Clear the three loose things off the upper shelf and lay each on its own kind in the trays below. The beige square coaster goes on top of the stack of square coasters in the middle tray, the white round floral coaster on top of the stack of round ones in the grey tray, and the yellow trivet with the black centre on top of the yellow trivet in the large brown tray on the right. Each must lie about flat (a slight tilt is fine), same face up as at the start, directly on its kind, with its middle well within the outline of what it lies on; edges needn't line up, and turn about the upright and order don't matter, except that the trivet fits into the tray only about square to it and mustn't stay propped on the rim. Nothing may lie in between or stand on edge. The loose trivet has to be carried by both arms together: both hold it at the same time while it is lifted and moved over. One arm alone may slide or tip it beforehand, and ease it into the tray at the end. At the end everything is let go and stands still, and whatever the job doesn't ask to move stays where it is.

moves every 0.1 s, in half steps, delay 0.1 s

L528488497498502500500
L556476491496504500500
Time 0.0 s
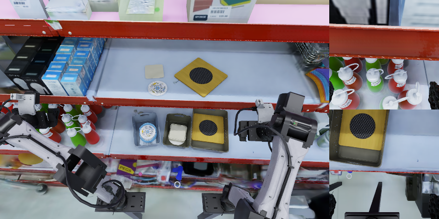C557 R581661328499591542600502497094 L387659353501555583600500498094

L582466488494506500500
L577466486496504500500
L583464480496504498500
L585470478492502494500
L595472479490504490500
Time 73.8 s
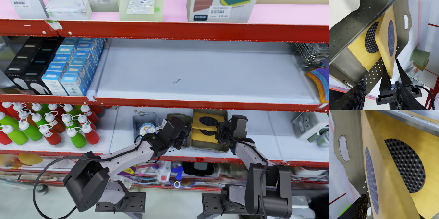C557 R566717364482570569495569428032 L528698348555563555533423554031

R531544486467540478509 L406468456519492563500
R529546485467536478507 L404462459521492561500
R527542479471530481507 L421474474516492547500
R523536473475526485500 L439484491512492531500
R520518465483522489500 L456490504509494520500
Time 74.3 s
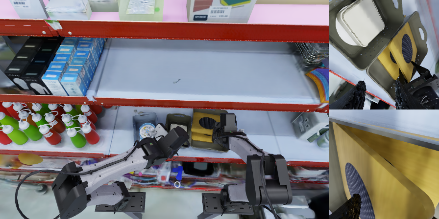C557 R567724363500583556492556418046 L515694339532573561556434550031

R518504459490518490500 L472486505509496512500
R514486453496516492500 L480482507508498508500
R511470447500514494500 L484480507508500504500
R511458433504514494500 L490480504506500502500
R510458419502514492500 L494484504
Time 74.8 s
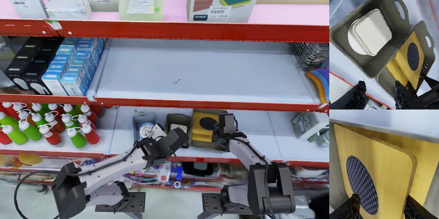C557 R567717359503580560491560420046 L512694339527573563559436549031

R515484429496514492500 L496490504
R516492423494514492500
R518498419492514492500
R514492417494514492500
R516490423496514492500
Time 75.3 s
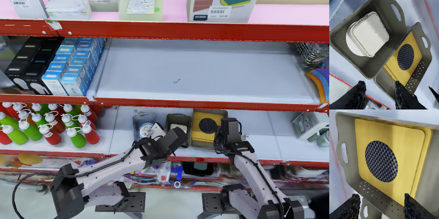C557 R565706351503574567491567426046 L512692339527572564559435548031

R519504429490514492500
R521512437488516493500
R521514445490516492500
R522512453492516492500
R522508461494514492500
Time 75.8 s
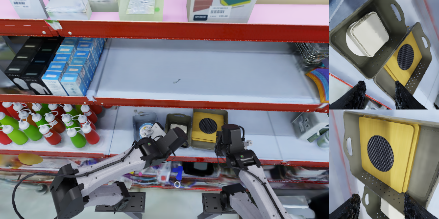C557 R564700342503572569492569428046 L512692339527572564559435548031

R522508465494514492500
R521508469494514492500
R521504469494514494500
R521502471496514494500
R521500477496514494500
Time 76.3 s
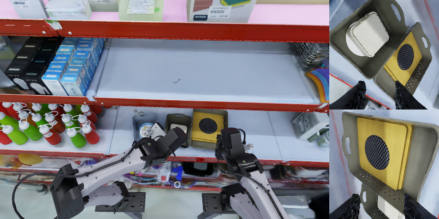C557 R564700339504573569492569428046 L512692339527572564559435548031

R519500483498514494500
R521502489498514494500
R521504489498514494500
R522504491498514494500
R522504491498514496500
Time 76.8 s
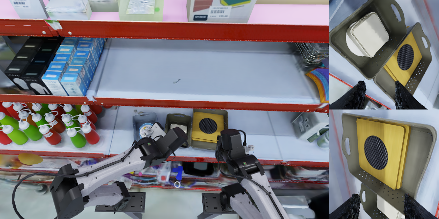C557 R564700337506573568492569428046 L512692339527572564559435548031

R518502491498510496500
R512502493498508498500
R508502496
hold
hold
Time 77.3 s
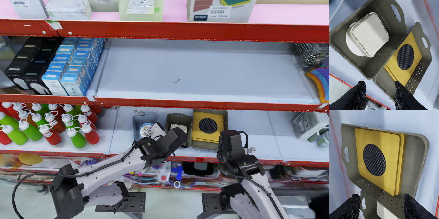C557 R566700336510573567489568427046 L512692339527572564559435548031

hold
hold
hold
hold
hold
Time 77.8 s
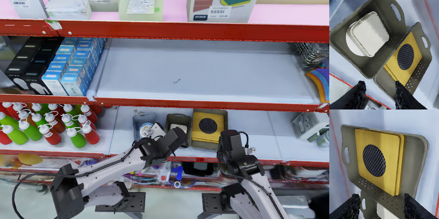C557 R566700336511573567489568428046 L512692339527572564559435548031

hold
hold
hold
hold
hold
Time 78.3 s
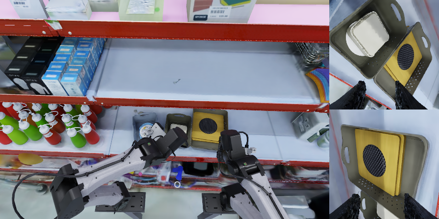C557 R566700336511573567489568428046 L512692339527572564559435548031

hold
hold
hold
hold
hold
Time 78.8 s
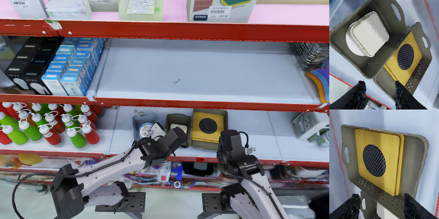C557 R566700336511573567489568428046 L512692339527572564559435548031

done
